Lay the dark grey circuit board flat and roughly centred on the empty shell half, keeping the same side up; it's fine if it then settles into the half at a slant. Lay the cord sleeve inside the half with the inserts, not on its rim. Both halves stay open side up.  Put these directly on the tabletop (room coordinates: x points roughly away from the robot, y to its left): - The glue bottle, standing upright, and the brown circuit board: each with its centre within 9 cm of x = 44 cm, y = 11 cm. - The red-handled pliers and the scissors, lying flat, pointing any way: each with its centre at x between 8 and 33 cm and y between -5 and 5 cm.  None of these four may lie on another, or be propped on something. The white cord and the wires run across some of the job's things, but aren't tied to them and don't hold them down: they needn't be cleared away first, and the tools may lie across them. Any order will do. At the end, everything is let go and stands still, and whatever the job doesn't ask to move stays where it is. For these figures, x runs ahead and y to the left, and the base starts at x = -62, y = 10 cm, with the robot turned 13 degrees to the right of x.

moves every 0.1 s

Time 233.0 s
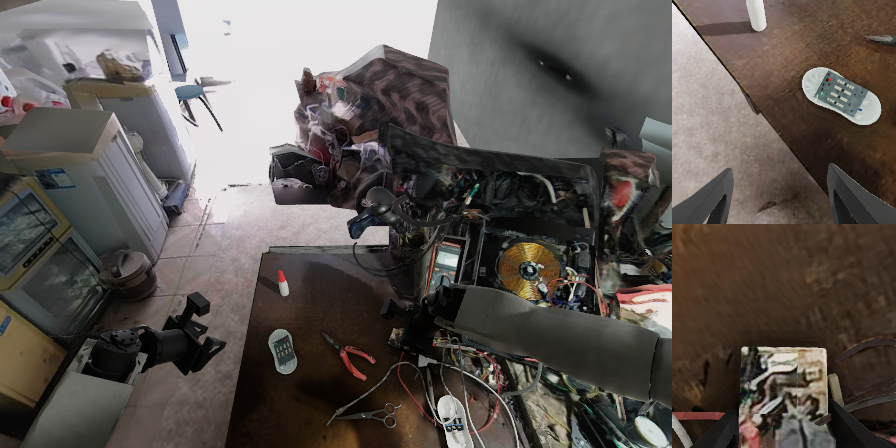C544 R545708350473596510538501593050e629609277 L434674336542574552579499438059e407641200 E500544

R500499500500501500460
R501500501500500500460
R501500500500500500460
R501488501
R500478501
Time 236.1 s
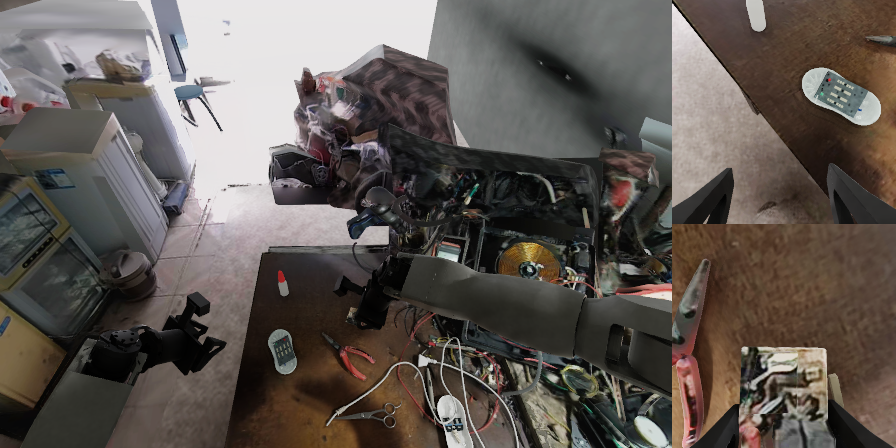C544 R517697360472596507531502595050e610607291 L434674336542574552579499438059e407641200 E500544

R442500520501494500490
R441499520502494500490
R442498522502495500490
R442499521501495501490
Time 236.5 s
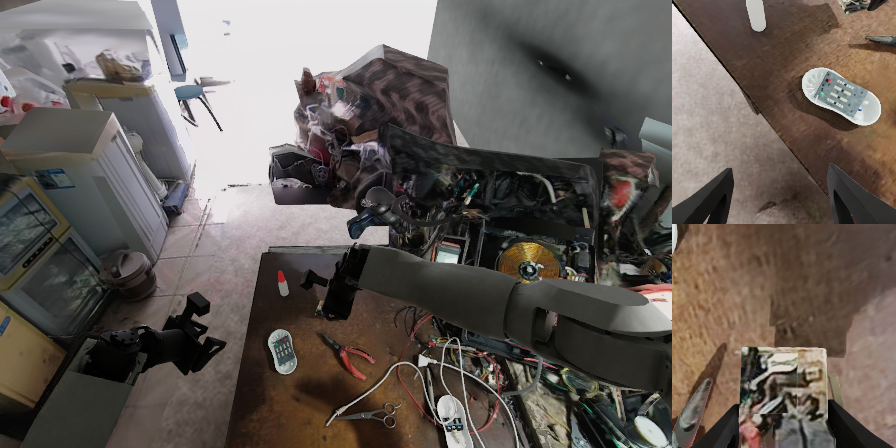C544 R494699367471596505524502597050e587608298 L434674336542574552579499438059e407641200 E500544

R456507515501495500490
R469515511502495500490e454509498
R485518505501497500490e471512493
R495519499
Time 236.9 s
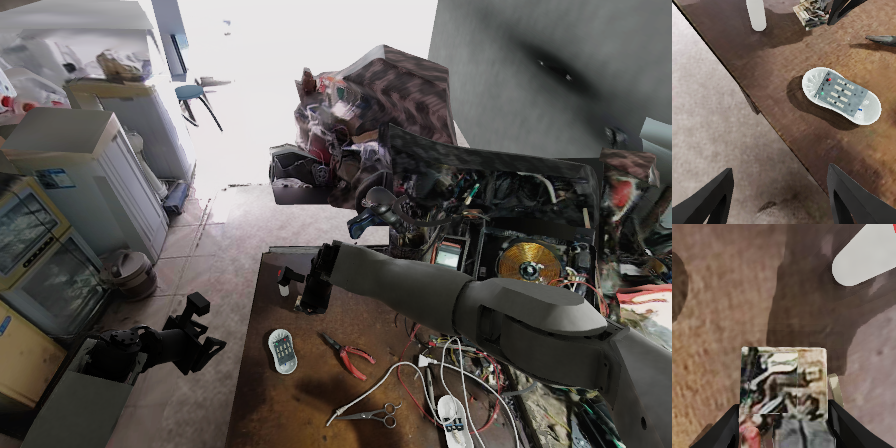C544 R482702372470595506518500598050e571610299 L434674336542574552579499438059e407641200 E500544

R505519497
R503513500
R500507501
R499504501
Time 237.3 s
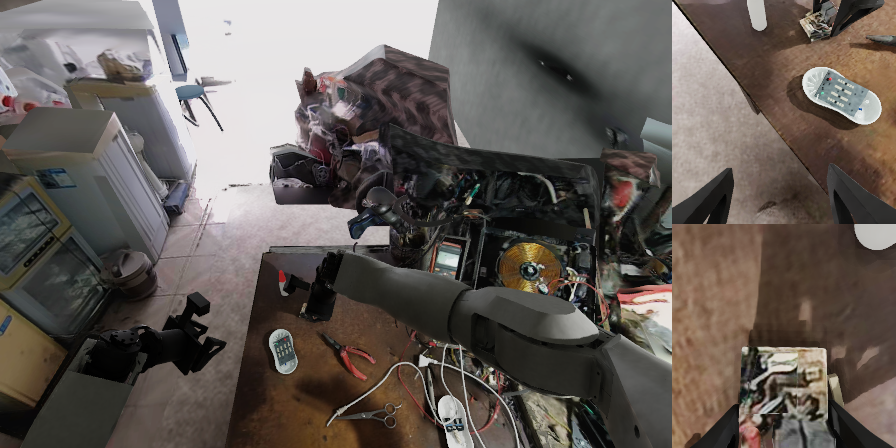C544 R485708371471596504519501598050e570612297 L434674336542574552579499438059e407641200 E500544

R498501500501499500519
R499499500501499500519e498504496
R500499501501499500518e499503497
hold
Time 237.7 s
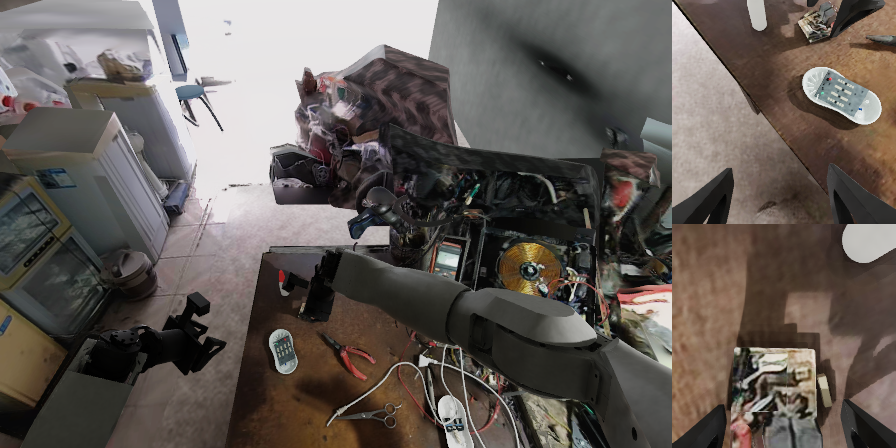C544 R484708372471596506518500598067e569613297 L434674336542574552579499438059e407641200 E500544

R501502499
R500498501
R500498501
R500498501
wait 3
R500487500
R500474500
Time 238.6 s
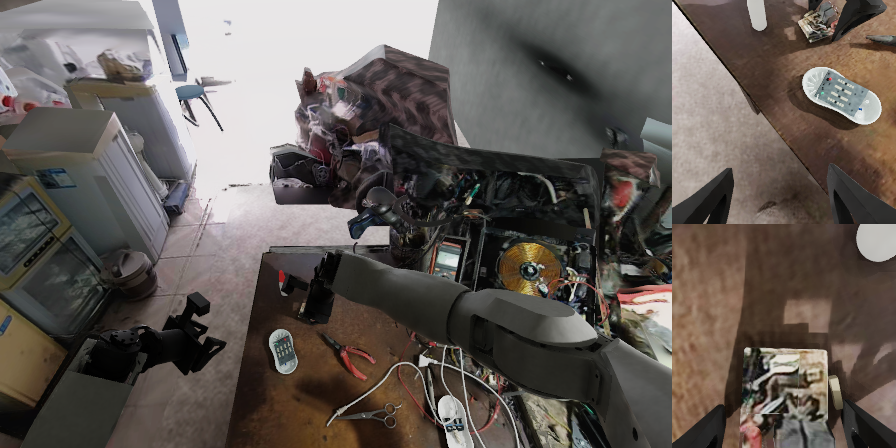C544 R483707370471596505517501598068e571613297 L434674336542574552579499438059e407641200 E500544

R508459500
R519450503
R530449505
R535453503
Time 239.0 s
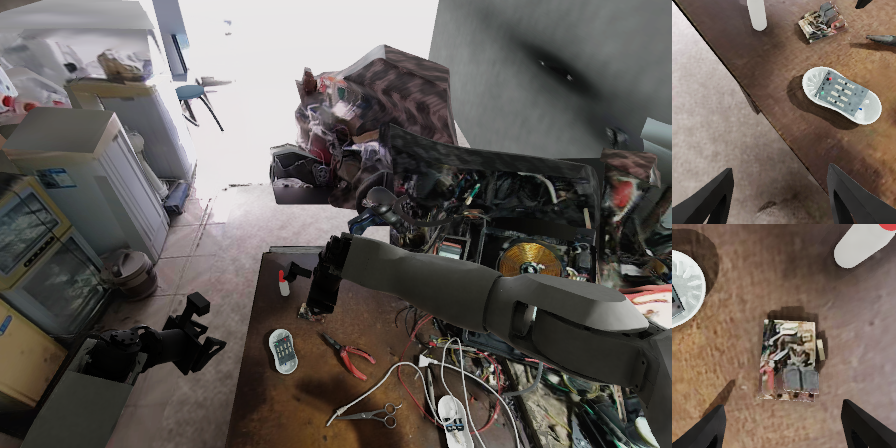C544 R489690369471595505517500599068e583607300 L434674336542574552579499438059e407641200 E500544

R530464500
R523472499
R513485500
R502493498
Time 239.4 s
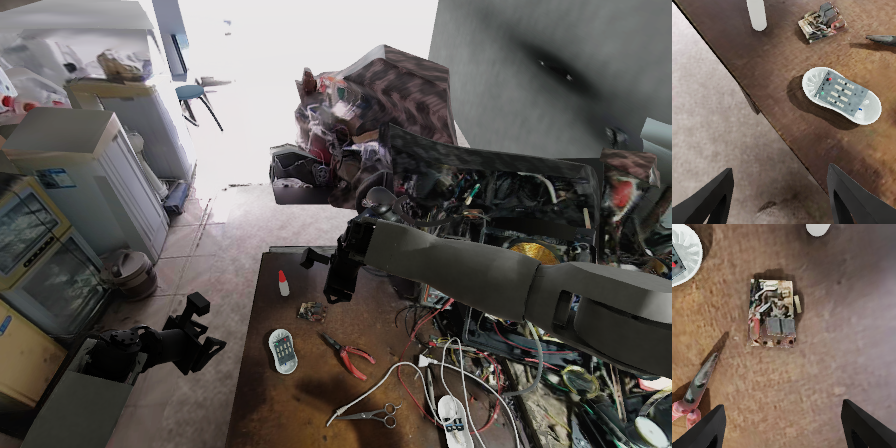C544 R498681371471596506518499598068e594603300 L434674336542574552579499438059e407641200 E500544

R498497499
R498497499
R499497499
R500498499
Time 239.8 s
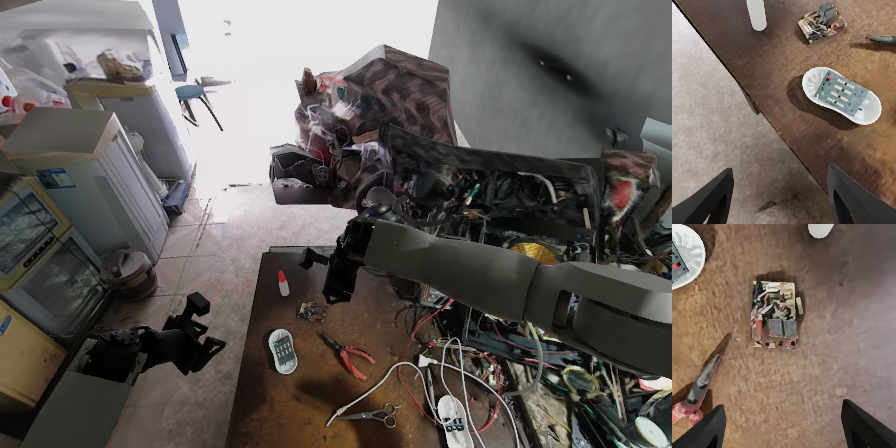C544 R497681370471596506518499598068e594603300 L434674336542574552579499438059e407641200 E500544

hold
hold
hold
hold
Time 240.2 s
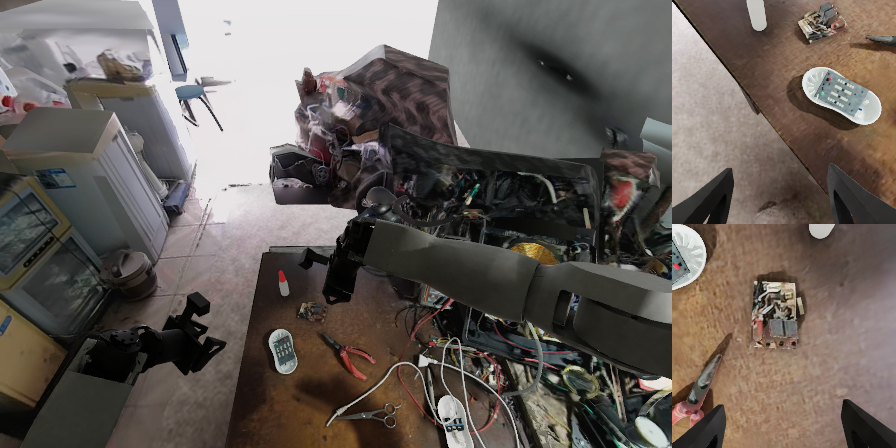C544 R497681370471596506518499598068e594603300 L434674336542574552579499438059e407641200 E500544

hold
hold
hold
hold
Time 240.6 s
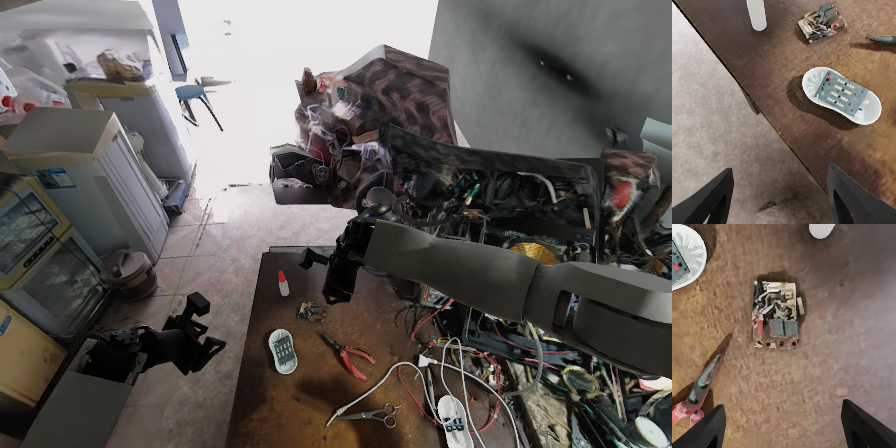C544 R497681370471596506518499598068e594603300 L434674336542574552579499438059e407641200 E500544

hold
hold
hold
hold
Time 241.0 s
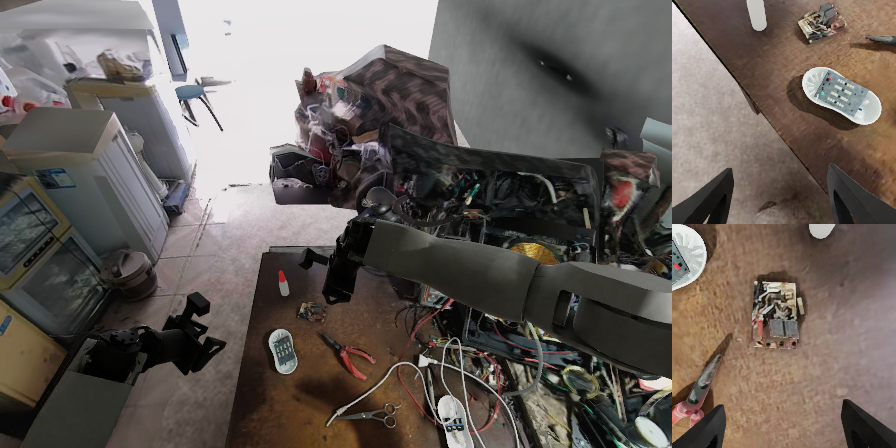C544 R497681370471596506518499598068e594603300 L434674336542574552579499438059e407641200 E500544

done
